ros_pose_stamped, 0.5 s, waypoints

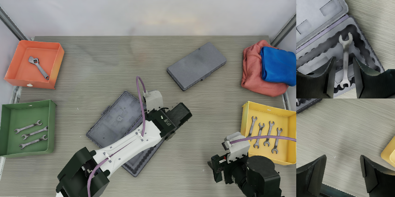R 213 -236 136, 68 29 -67, 38 -92 0, 61. L 352 -22 35, 49 22 -84, 33 -94 -5, 31. Camera 135 -7 863, 37 1 -93, 1 -100 0
right_pose: {position: {x: 0.2134, y: -0.2356, z: 0.1362}, orientation: {x: -0.897, y: -0.179, z: -0.397, w: 0.080}}
right_gripper: {position: 0.0613}
left_pose: {position: {x: 0.3515, y: -0.0216, z: 0.0353}, orientation: {x: -0.947, y: -0.154, z: -0.272, w: 0.070}}
left_gripper: {position: 0.0310}

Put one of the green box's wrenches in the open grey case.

right_pose: {position: {x: 0.2134, y: -0.2356, z: 0.1361}, orientation: {x: -0.897, y: -0.179, z: -0.397, w: 0.080}}
right_gripper: {position: 0.0622}
left_pose: {position: {x: 0.3496, y: -0.0033, z: 0.0769}, orientation: {x: -0.952, y: -0.109, z: -0.284, w: 0.034}}
left_gripper: {position: 0.0307}
